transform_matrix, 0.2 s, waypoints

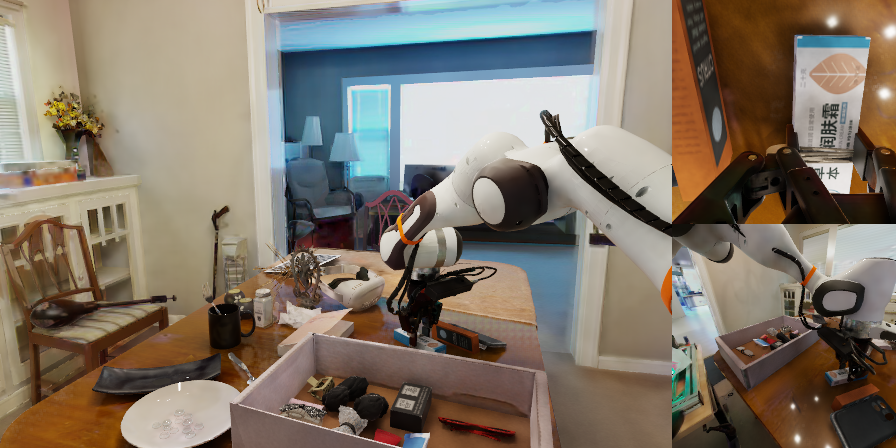R 528 -514 22, 0 1 -100, 44 90 0, 41. Camera 197 548 539, 47 -86 -19, -88 -48 -1
matrix: -0.896 0.444 -0.004 0.528 0.444 0.896 0.007 -0.514 0.007 0.005 -1.000 0.022; gripper: 0.041

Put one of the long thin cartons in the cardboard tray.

matrix: -0.896 0.444 -0.005 0.528 0.444 0.896 0.004 -0.514 0.006 0.001 -1.000 0.047; gripper: 0.000
